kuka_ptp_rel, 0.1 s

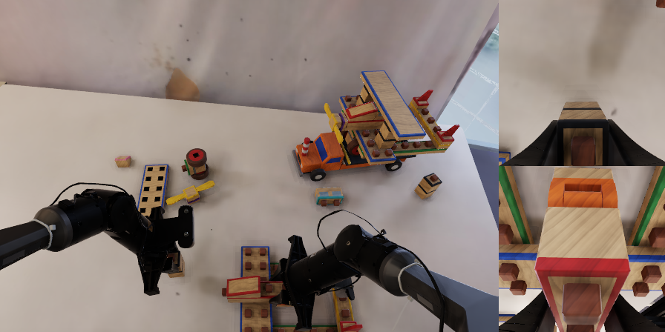R joints 31 96 -44 48 42 74, 208 -63 74, -7 51 -86, -99 -14 0, 31. L joints -22 87 -44 -20 44 69, 234 152 88, 6 -25 -97, -97 -23 0, 31. Camera 2 -36 733, 60 8 -79, 13 -99 0

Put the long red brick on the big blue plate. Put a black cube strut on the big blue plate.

R: PTP_REL {A1 -0.03, A2 -0.09, A3 0.03, A4 -0.09, A5 0.06, A6 0.06}
R: GRIP(0.0)
L: GRIP(0.0)
